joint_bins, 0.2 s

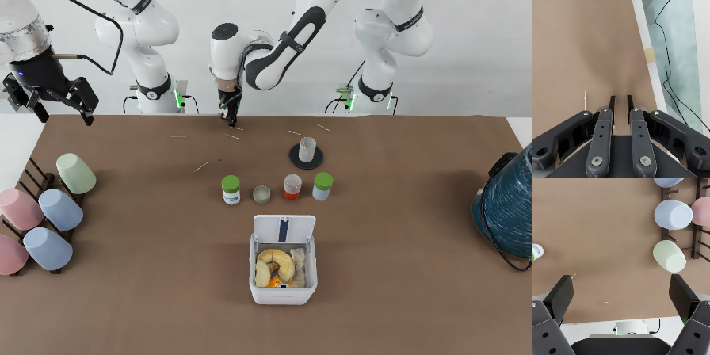R joints 3 -4 -4 -94 0 91 6, 541 -407 372, 1 0 -100, -9 -100 0, 88. L joints -34 18 -40 -125 15 138 27, 182 -113 20, -4 1 -100, -95 30 4, 18. Camera 1058 -30 889, -59 3 -81, 1 100 2

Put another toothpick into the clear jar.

128 128 128 128 128 128 128 255 128 129 127 129 130 127 127 53
